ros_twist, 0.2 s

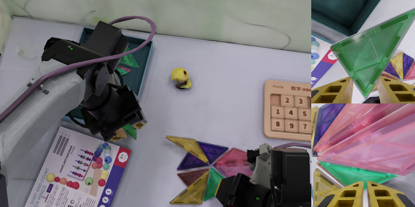R 182 -124 23, 24 53 -81, -19 -80 -57, 3. L 272 73 93, -10 -38 -92, 53 -80 27, 27. Camera 56 -2 817, 35 4 -94, 11 -99 0

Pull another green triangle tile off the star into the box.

right_twist: {linear: {x: 0.000, y: 0.000, z: 0.000}, angular: {x: 0.00, y: 0.00, z: 0.00}}
right_gripper: {position: 0.004}
left_twist: {linear: {x: 0.118, y: 0.100, z: -0.032}, angular: {x: 0.56, y: 0.10, z: 1.00}}
left_gripper: {position: 0.012}
